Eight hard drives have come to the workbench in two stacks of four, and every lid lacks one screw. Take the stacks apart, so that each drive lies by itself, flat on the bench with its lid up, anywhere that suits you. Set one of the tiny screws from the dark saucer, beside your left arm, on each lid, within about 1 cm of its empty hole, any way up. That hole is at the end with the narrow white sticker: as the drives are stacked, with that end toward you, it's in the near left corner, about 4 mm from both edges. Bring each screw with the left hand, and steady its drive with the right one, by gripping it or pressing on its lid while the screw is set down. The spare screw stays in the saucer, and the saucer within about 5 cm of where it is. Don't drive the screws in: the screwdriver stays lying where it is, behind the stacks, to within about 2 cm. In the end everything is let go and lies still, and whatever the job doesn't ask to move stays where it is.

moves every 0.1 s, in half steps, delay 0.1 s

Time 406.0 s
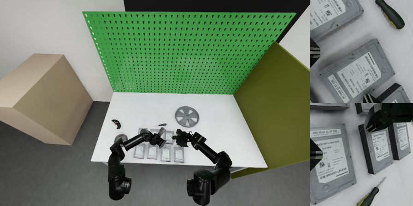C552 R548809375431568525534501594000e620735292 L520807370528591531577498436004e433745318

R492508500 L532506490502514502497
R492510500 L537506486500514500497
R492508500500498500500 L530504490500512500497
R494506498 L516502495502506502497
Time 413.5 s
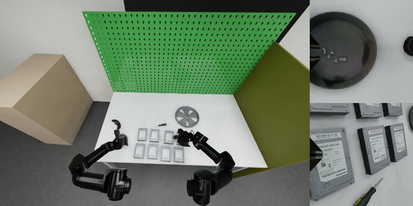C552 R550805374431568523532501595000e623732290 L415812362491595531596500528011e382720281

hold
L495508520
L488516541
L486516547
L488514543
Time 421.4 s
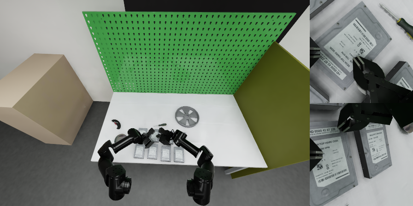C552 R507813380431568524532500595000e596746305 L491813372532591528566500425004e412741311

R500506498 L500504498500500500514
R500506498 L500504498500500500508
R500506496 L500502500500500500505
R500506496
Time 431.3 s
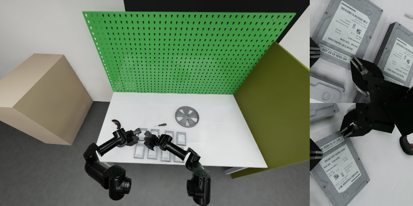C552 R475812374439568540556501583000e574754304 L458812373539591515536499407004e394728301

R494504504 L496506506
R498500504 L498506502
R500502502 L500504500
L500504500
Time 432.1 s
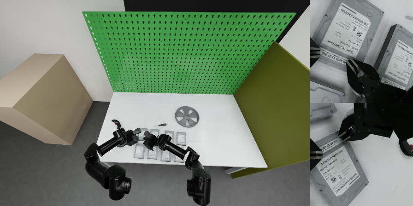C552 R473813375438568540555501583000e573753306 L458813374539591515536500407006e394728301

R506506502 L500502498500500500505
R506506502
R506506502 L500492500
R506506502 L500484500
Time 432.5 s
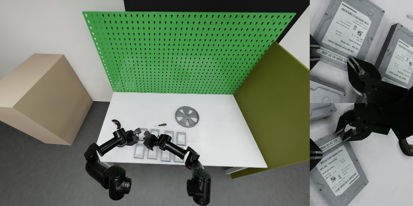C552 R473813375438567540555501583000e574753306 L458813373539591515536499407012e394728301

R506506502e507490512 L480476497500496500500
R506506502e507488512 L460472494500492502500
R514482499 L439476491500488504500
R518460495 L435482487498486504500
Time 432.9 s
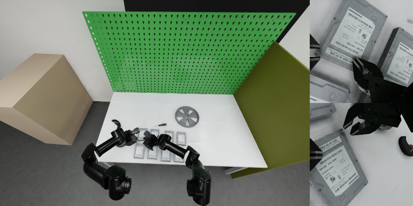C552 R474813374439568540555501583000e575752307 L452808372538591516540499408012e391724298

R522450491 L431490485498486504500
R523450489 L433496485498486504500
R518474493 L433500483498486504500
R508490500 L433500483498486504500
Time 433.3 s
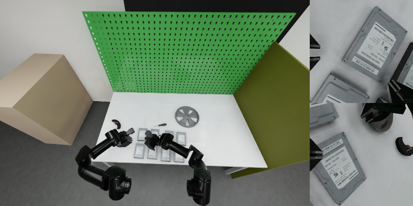C552 R478804372439568540555500583000e580751307 L438808369534592518549499413012e386719292

L431498483498486504500
R498496498 L431498485498486504500
R496496498 L431498485498486504500
R496496498 L435500485498486504500
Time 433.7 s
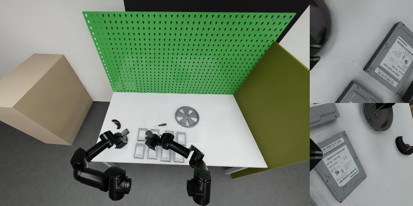C552 R479805372439568540556501583000e581750307 L425808365530593520557499418012e382715288

R498496498 L455500490498490504500
Re505490510 L466502494498492502500
Re505490510 L468504494500492502500
R502500504 L462506494500494502500
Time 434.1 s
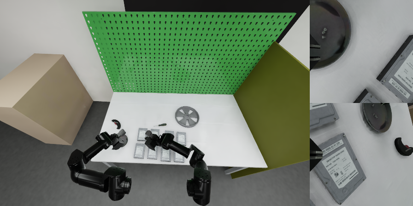C552 R478804372439568540555501583000e582750308 L418808364527594521562500422012e381713285

L470506494498494502500
L480504495
L488506495
L488510497
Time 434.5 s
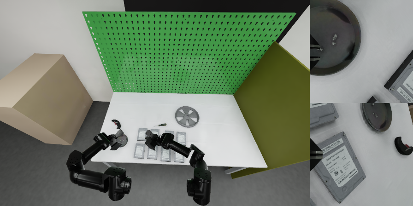C552 R478804372439568540555501583000e582749308 L414809363526594521564500423012e381712284

L486512495500498500500
L488512495
L488512495498496502500
L488510497
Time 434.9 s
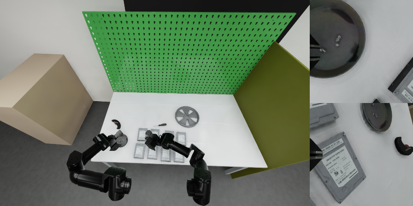C552 R478804372439568540555501583000e582749308 L411811362525595521565500424012e380712284

L496506498
Re502492508
Re502492508
R502498504
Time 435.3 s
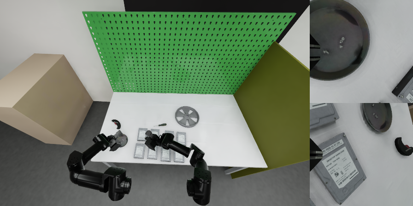C552 R478804372439568540555501583000e582749309 L411812362524595521566500425012e381712284

hold
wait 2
L515506513
L527514527
L531516528
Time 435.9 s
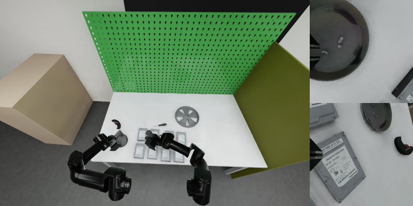C552 R478804372439568540555501583000e582748309 L413814364524595520566499425012e382714285

L521514525
L509516516
L505518510
L500514504
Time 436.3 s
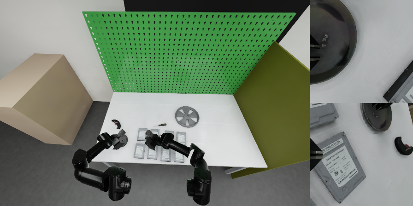C552 R478804372439568540555501583000e582748309 L416817367524595521566500425012e384718288

L500510498
L498504500500500500488
L498502500500500500488
L500500500500500500495
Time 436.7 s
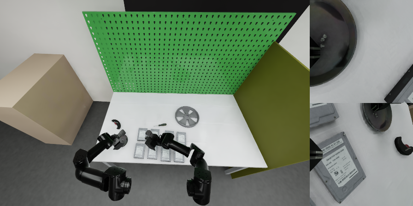C552 R478804372439568540555501583000e583748309 L416819367524595521566500425004e384719289

hold
L500496500
L500492500
R495500486502498500500 L504470496
R493502472502494500500e508496502 L506450494
R488504461500492500500e508496500 L517444485504500498496
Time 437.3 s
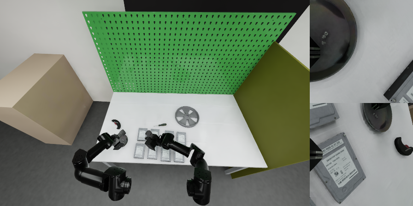C552 R477804369438568539554500584000e583748309 L417815366525595520566499425004e383717287

R490502460500492498500 L531450472
R488500461500490500500 L540470458504502498496
R488504455500490500500 L546484452
R490506456500490500500 L547494446502500498496
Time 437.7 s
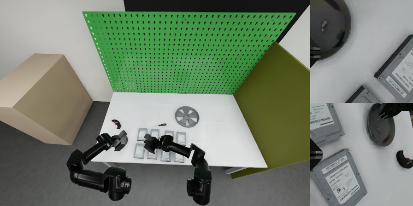C552 R475805361436568536549500587000e585748308 L425808359526594524566500425004e380711283

R488506455500490500500 L549498445
R490504456500490500500 L547502446500502496496
R488504455500490500500 L547500446502502496496
R490504456500490500500 L545500446
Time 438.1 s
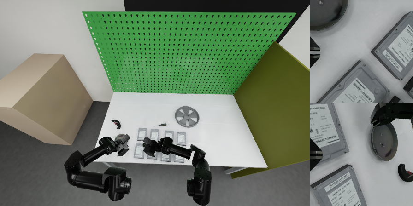C552 R473806353433568531542500591000e586749307 L435807349528593526566501425004e379709280

R490504454500490500500 L549500443500502496496
R490508456500490500500 L549500445502502496496
R488510459500492500500 L545502448
R493508474 L530502464
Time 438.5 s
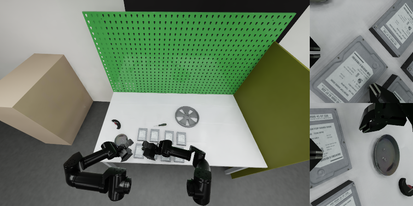C552 R471807344432568527536500593000e586750306 L445807339530592527566501425004e379708279

R493508480500496500500 L525502471500500498496
R493512482 L525504473
R493514480500496500500 L526506469500500496496
R493510484 L521506477
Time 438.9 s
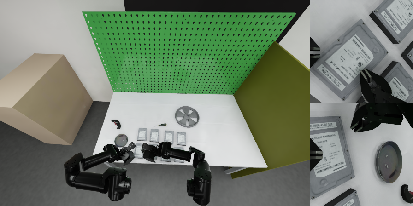C552 R470809341431568525534500594000e586751305 L450808334531591528566500425004e379709278

R495504490 L511504485
R496504492500498500500 L510506492
R496506494 L510508492
R496506494 L509510490
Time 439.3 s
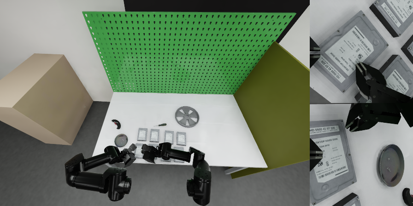C552 R470811340431568525534500594000e586751305 L452809331531591527566500425004e379710278

R496504494500498502500 L508510492
R496506492 L508510492
R498508494 L508512494
R498504494 L504508496
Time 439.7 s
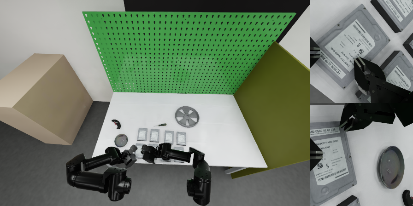C552 R470812339431568524533500594000e586751304 L453811330531591527566500425004e379711278

R498500496
hold
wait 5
R494500504 L498502504502500500496
R492502506 L496504508
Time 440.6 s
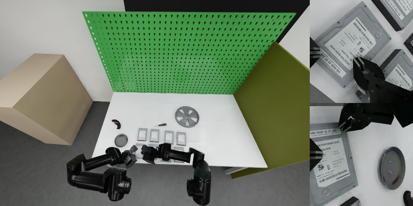C552 R469812338431568524533500595000e585752304 L453812330532591528566500425004e379712279

R494504506 L498506504
R498502504 L502504500
L504504500
R500502502 L502504500
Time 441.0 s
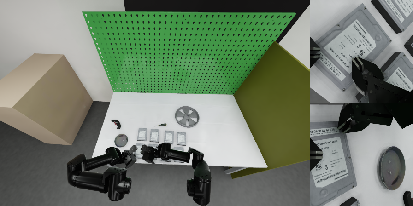C552 R468813339431568524533500595000e584752304 L453813331531591528566501425004e379712279

R500504502
R500504502
R502506500 L502502498500502498514
R502506500 L502502498500502498508
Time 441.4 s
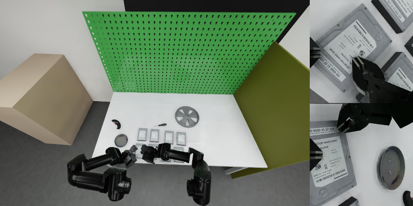C552 R468813339430568524533500595000e584752304 L453813331532590528566500425006e379713279

R502506500 L500502498498500500505
R502506500
R502506498 L502490502
R502506498 L500484502
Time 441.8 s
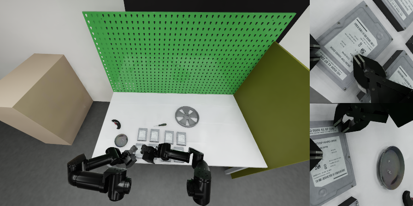C552 R468813339430567524533500595000e584752304 L453813330532591527566499425012e379712279

R502506498 L481476517500498502500
R502506498 L461472530500496502500
R508484498 L448474543500494502500
R514462495 L440482545498492504500
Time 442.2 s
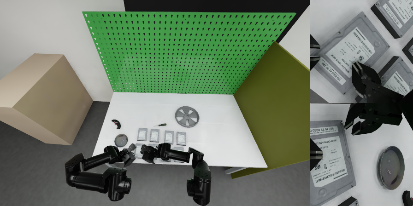C552 R468812338431568524532500595000e585751304 L448808334531591527567499426012e379709278

R524450497 L436492549498492504500
R534452498 L438496549498492504500
R526476501 L436498547498492506500
R512492505 L438498547498492504500
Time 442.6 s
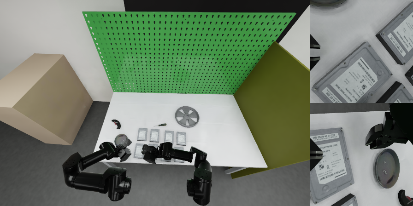C552 R473804337430568524532500595000e589750305 L436808343527593526571499430012e378706278

R504498504 L438498549500494504500
R502498504 L438498549500494504500
R502498504 L440498547498492502500
R502498504 L444498545498492502500
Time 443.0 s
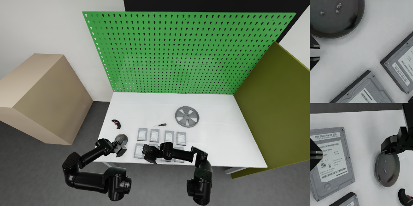C552 R473804337431568524532500595000e590749304 L424808352524593526574499433012e378707279

R500498502 L465498530
L473500525500496502500
L473504523498496502500
L469504526
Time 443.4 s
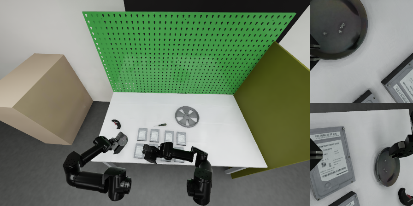C552 R473804337431568524533500595000e590749304 L416808357522594526577500436012e379708280

L477504521
L487502513500498500500
L492504508
L494508508
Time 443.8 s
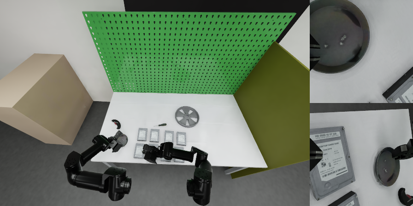C552 R473804337431568524533500595000e590749304 L413809360521594526577500436012e379710282

L492510508498498500500
L492512506
L492510506
L492510506
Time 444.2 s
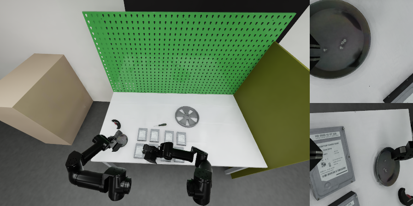C552 R473804337431568524533500595000e590749304 L411811362521594525578500437012e380711283

L496508502
L500504500
hold
hold
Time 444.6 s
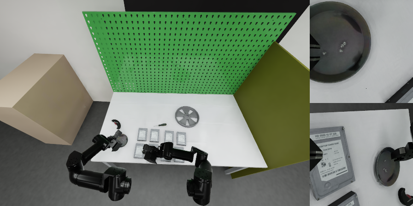C552 R473804337431568524533500595000e590749304 L411812362521594525578500437012e381713284

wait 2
L508510510
L519518519
L521518521
L513516517
L505518510
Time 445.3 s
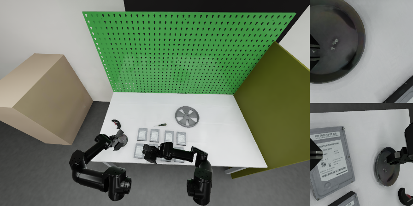C552 R473804337431568524533500595000e590749304 L414816365521594525578499437012e382716286

L502520504
L500516500
L500510498
L500504500500500502488
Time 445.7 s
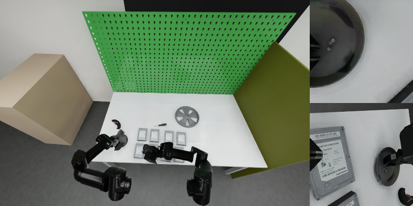C552 R473804337431568524533500595000e590749304 L414819366521594525578499437012e383718287

L500502500500500502488
L500502500500500500495
hold
L500496500
